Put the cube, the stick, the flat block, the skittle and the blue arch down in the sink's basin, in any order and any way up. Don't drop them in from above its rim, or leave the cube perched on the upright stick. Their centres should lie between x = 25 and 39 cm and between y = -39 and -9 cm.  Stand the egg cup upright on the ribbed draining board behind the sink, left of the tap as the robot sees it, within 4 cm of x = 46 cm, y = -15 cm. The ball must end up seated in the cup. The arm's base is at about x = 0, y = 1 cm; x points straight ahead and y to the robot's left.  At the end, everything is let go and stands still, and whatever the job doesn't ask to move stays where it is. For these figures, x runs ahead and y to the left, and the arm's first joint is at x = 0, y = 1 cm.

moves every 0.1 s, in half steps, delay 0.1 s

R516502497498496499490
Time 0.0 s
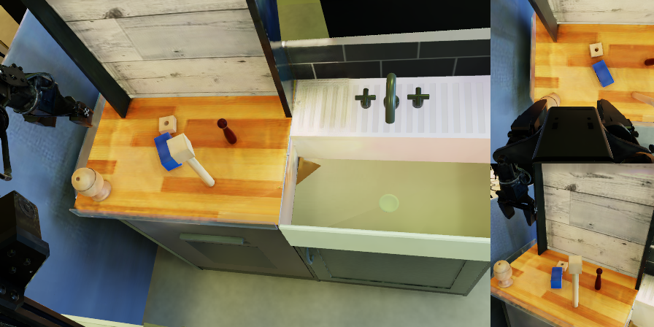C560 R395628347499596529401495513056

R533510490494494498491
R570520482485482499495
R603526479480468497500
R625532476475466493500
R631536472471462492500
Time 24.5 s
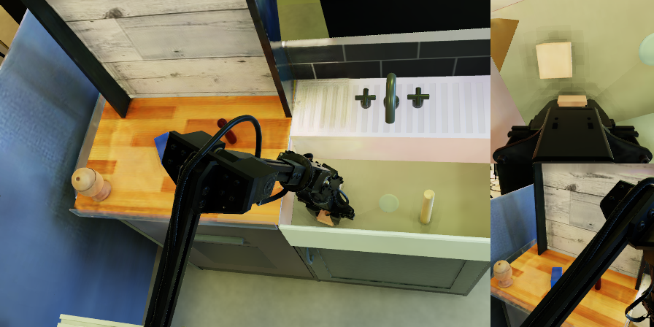C560 R480700324501600500411500545029

R504508499
R504502501
hold
hold
hold
hold
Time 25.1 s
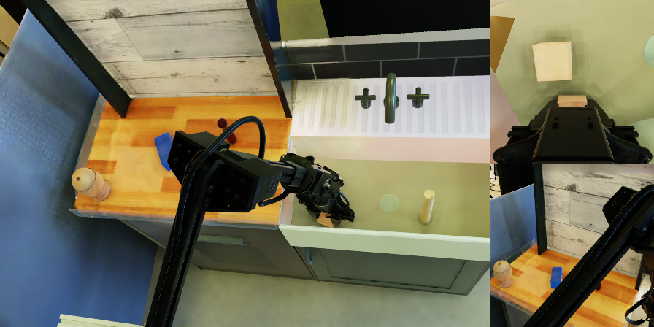C560 R480702324500600500411500545029

hold
hold
hold
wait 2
R500500500500500500519
R498500499500500500519
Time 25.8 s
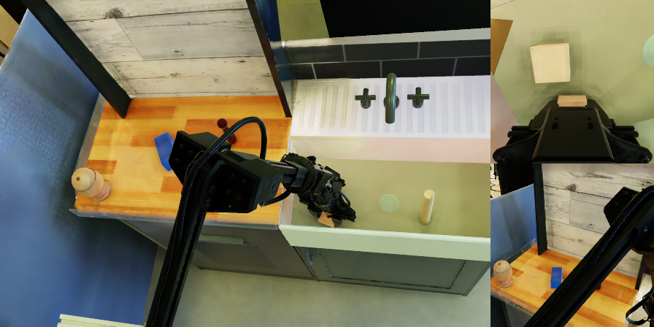C560 R480702324500600501411500546030

R500486500500498500515
R500474500
R499440502500494500500
R501408503500490500500
R485388514501482498500
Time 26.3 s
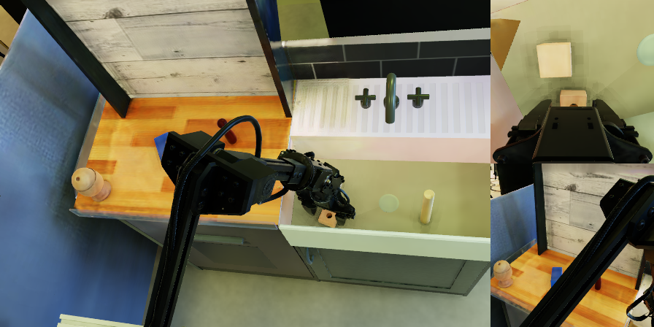C560 R480696325500600501410500544046

R465382521501476496500
R432392531503468497500
R401406541503458499500
R380428545501454498500
R373444548501452498500
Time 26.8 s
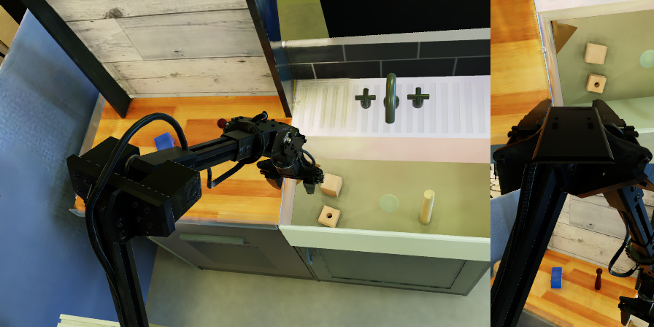C560 R467672331500600502403500523046

R364464547498452499500
R362474549498454499500
R362486553501456498500
R364494554501458498500
R373508546498464499500
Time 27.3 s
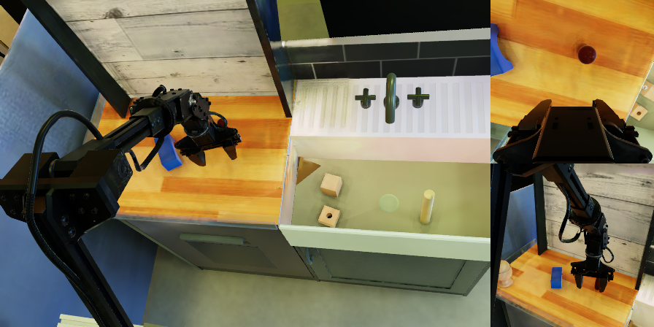C560 R437665344500600503401500486046

R385522538496470499500
R407524529496480499500
R427522521496486499500
R452520510494490498500
R469516504497494497500
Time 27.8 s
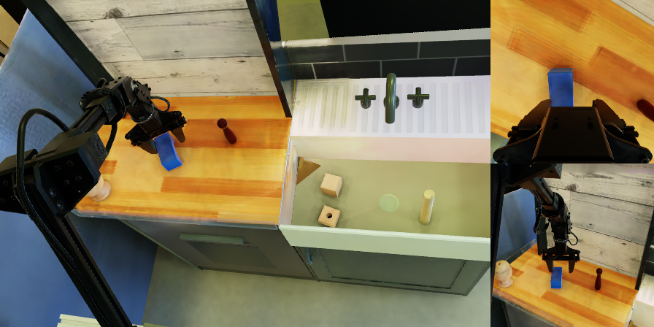C560 R413668355498600503405499467046

R485508499
R492502497
R497500497
R497502497
R495502496
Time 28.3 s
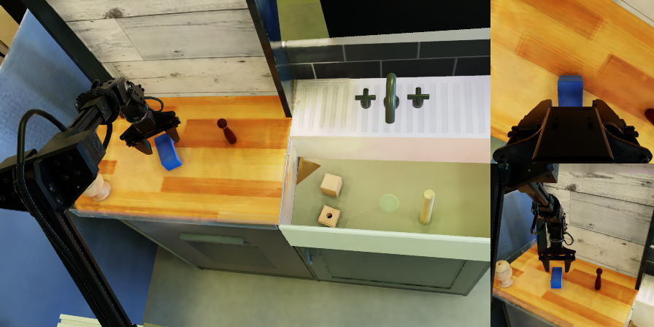C560 R412669355498600503406500467046

R496502494
R497500497
hold
hold
hold
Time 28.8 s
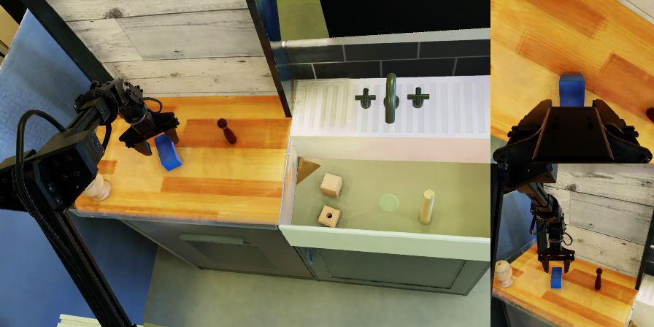C560 R412670355499600503406500467046

hold
R501512498
R501524498497500501500
R500536500
R499544502
R501532504
R501520504
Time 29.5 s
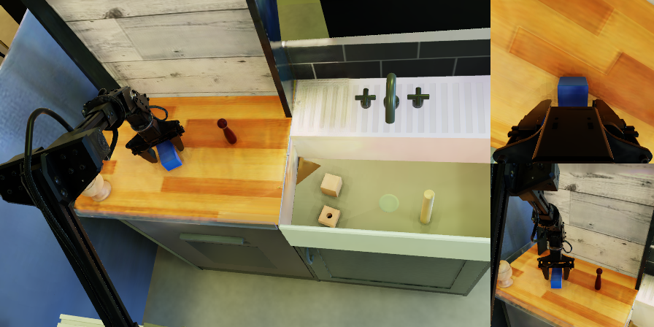C560 R412676354500600499406500467046

R500508506
R501504504
R501502504
R500500506
R501500504
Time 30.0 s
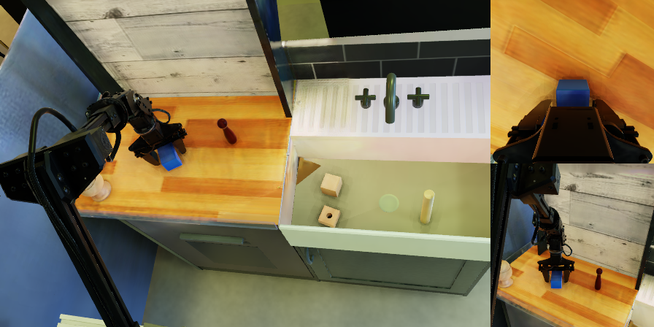C560 R412678354500600499406500467046

R501500504
hold
hold
hold
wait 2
R500500500503500499460
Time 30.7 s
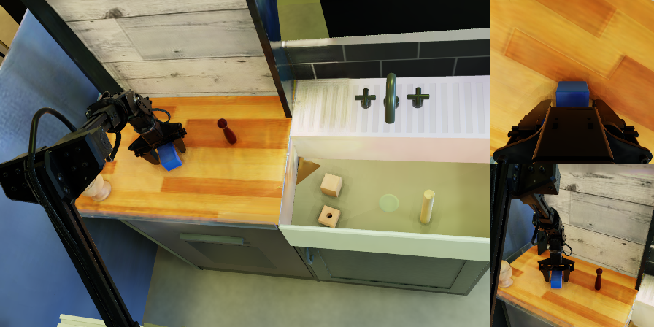C560 R412678354500600500406500467046

R500500500503500499460
R501500498498500499468
R500498500500500500471
R501500498500500500471
R501500498500500500471
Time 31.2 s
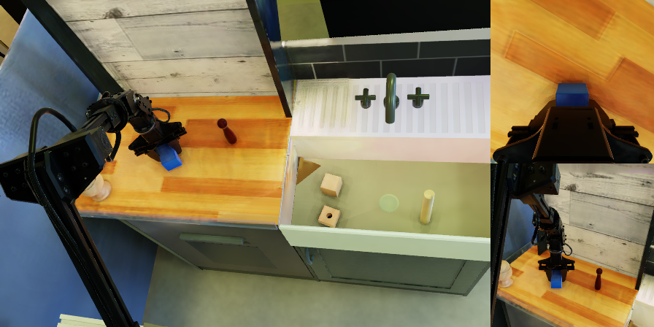C560 R412678355500600502406500467030

R500486500
R500472500
R513458494500504500490
R526446486500506500490
R562454469500516500490
R599464454502526501490
R624476449502538501490
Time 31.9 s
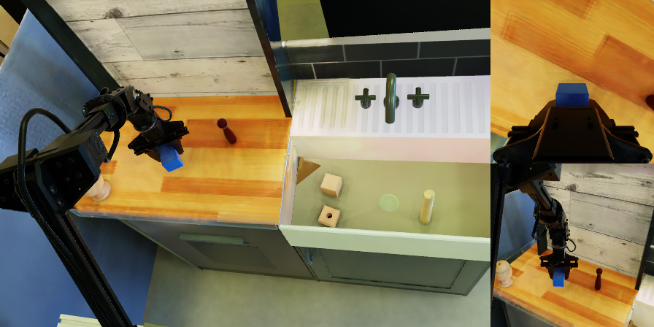C560 R418671349500600499404500472030

R634482450504544501490
R637490453504548501490
R641496455503552499490
R641510461503554499490
R642520465503556499490
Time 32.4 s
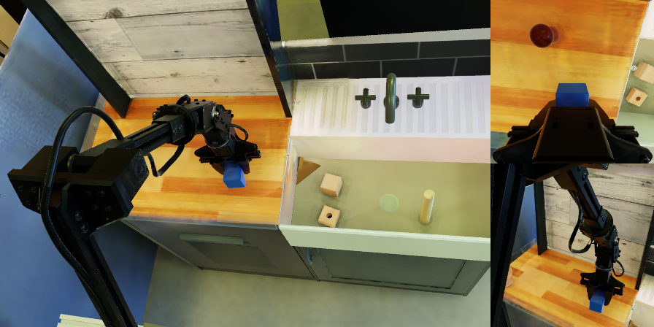C560 R450670338500600500400500509030

R637540468502556501490
R632560468499554502490
R617570469499550502490
R604574471500544500490
R584572472499534502490
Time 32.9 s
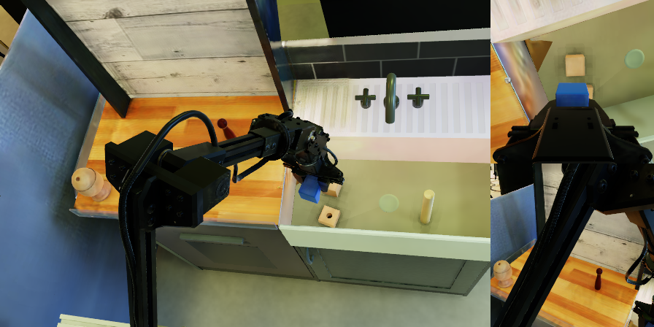C560 R480680331501600501412500547030

R571570474499526502490
R555564477499520502490
R543560481499516502490
R526552488500510500490
R511546493500506500490
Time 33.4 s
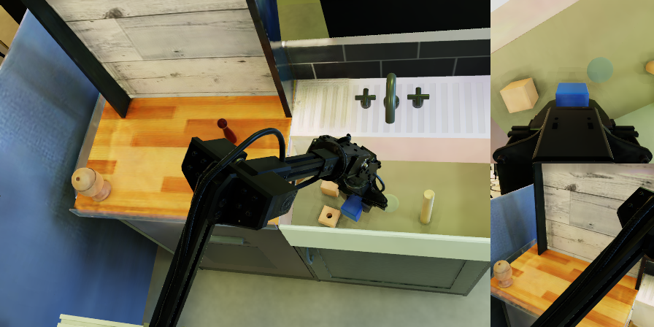C560 R495695327501600501421500562030

R504532495
R503522499
R504510499
R504504499
R504502501
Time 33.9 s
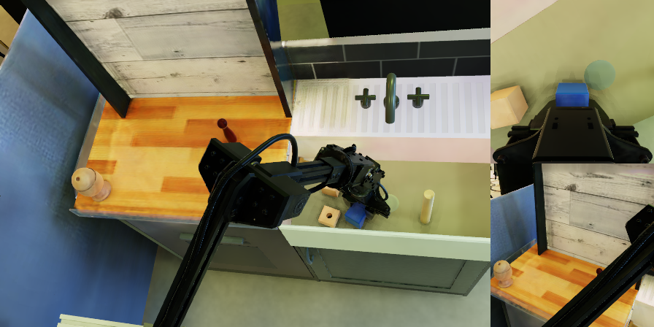C560 R495701326500600500422500562030

R504502501
R506500502
hold
hold
hold
hold
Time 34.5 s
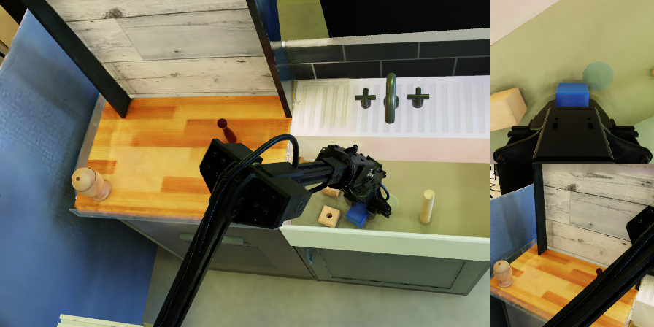C560 R496701326501600501422500563030

hold
R500500500500500500514
R500500500500500500513
R500484500500500500510
R500468500
R485434505500496500500
R474402512500490500500
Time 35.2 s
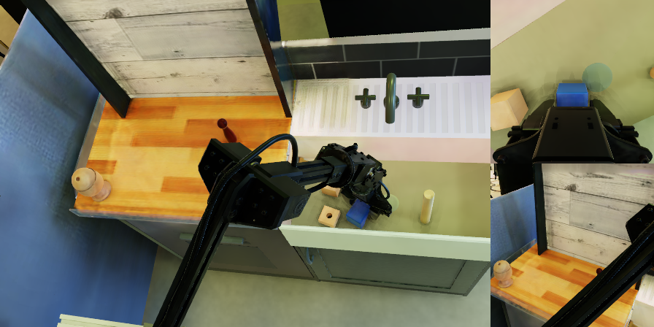C560 R496699327501600501423500563041

R441390534500478500500
R412390552500468500500
R384400563498458499500
R377408567501452498500
R373416565500452500500
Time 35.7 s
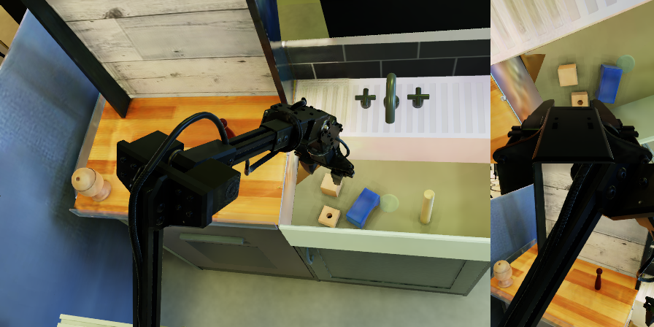C560 R480675336500600502412499548041

R374420563498452499500
R378430563499456497500
R383436567503460497500
R399462558501470498500
R413488548498478499500
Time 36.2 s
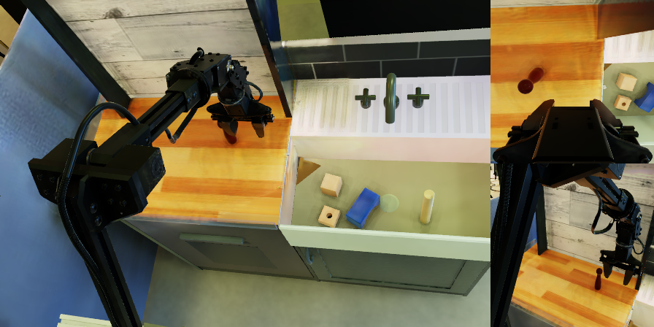C560 R452659352499600502402499518041

R441506528498484499500
R465520509496490499500
R483514500494496498500
R492504499
R494502498
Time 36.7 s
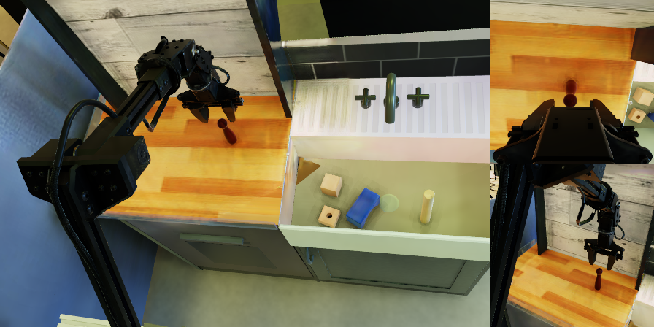C560 R442659358499600503401499511041

R494504494
R496502494
R495502496
R497502497
hold
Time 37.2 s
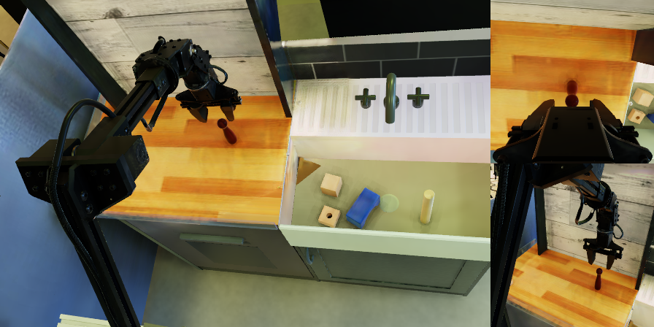C560 R442659358500600503401500510041

hold
hold
R501512498500500500496
R499524497
R499534497
R500540500
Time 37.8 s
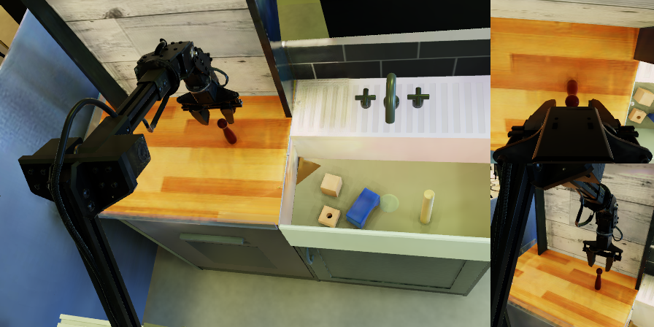C560 R442661358500600502401500510038

R499532497
R501522498
R500510500
R499506502
hold
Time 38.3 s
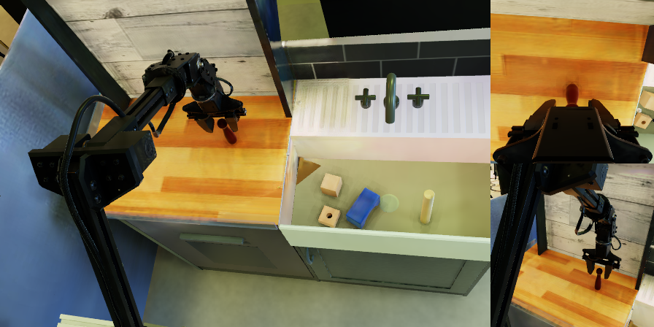C560 R442666357500600501401500510038

hold
hold
hold
hold
hold
hold
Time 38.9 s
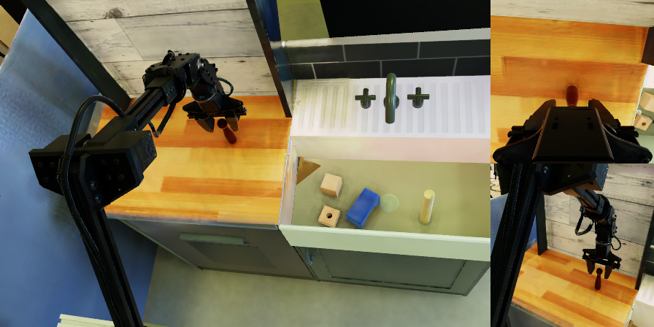C560 R442667358500600502401500510038

R501500498500500500462
R500500500500500500462
R500498500500500500478
R500498500500498500484
R500500500500500500484
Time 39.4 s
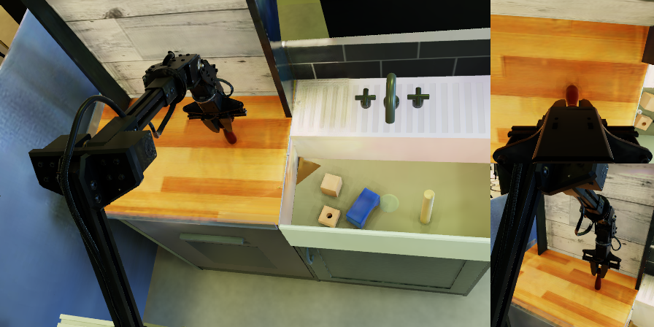C560 R442667357500600502401500510017

R500500500500500500484
R500486500
R500472500
R516462497
R528452493500502500490
R567456485502508501490
R604466475502510501490
R633488460502520501490
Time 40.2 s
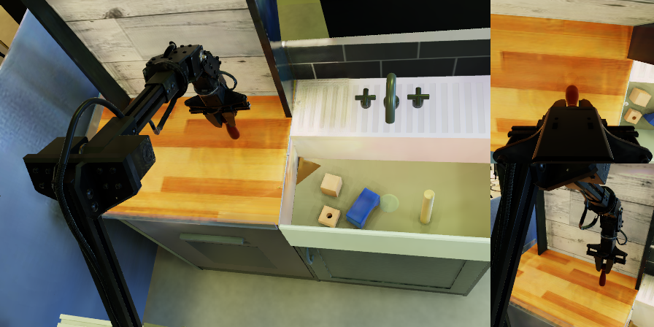C560 R448661356500600501400500510017

R643502455502524501490
R640520452500524500490
R634534456503524499490
R617552457502520501490
R603564460499518502490
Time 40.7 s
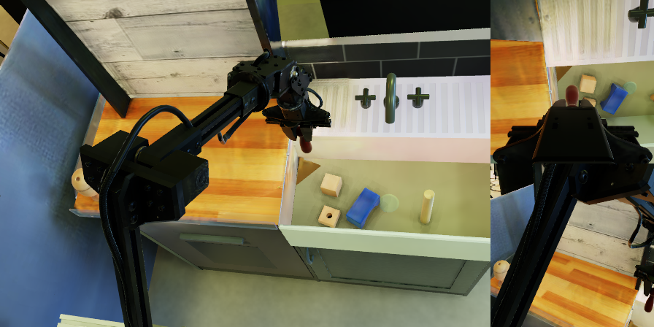C560 R478665345501600501403501524017

R579570469499516502490
R557574476500514500490
R529570483500510500490
R513564492500508500490
R507550498
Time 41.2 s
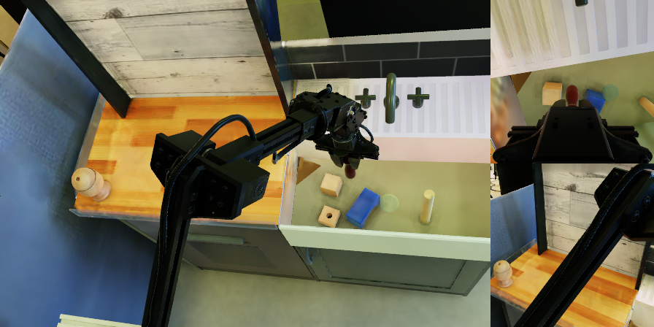C560 R492681340501600500406501533017

R504542499
R508526501
R506516500
R508506503
R509500503
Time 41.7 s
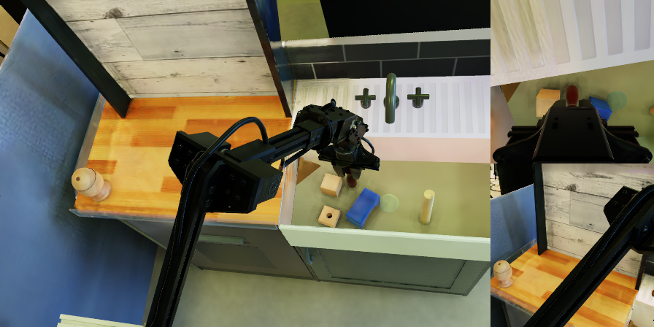C560 R492689339501600500406501533017

R508498503
R508498503
R508498503
R508498503
R506498502
R504500499
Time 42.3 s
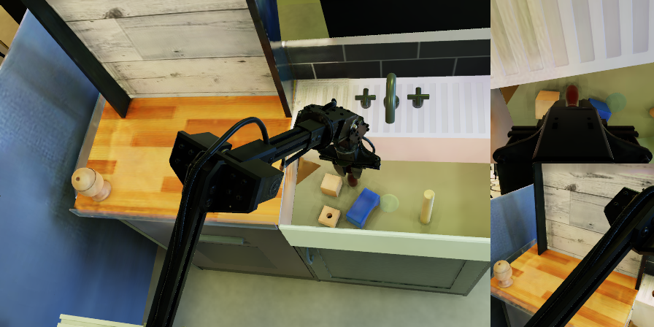C560 R492689340501600500406501533016

hold
hold
hold
hold
R502500501500500500540
R499498502500500500540
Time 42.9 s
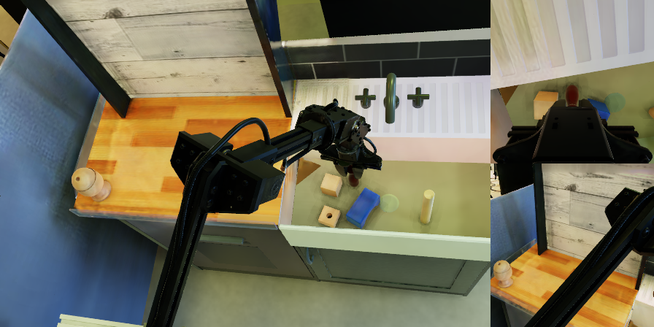C560 R493689340501600501406501534020

R498486499499500502531
R499474497499500502511
R487450500500496500500
R476428502500494500500
R436420507501486498500
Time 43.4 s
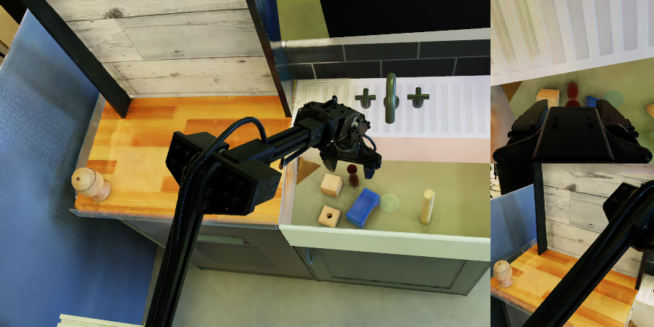C560 R492685339501600501406501534055

R399426509500480500500
R368438513500470500500
R359446516503466499500
R356450513503464499500
R356454513503462499500
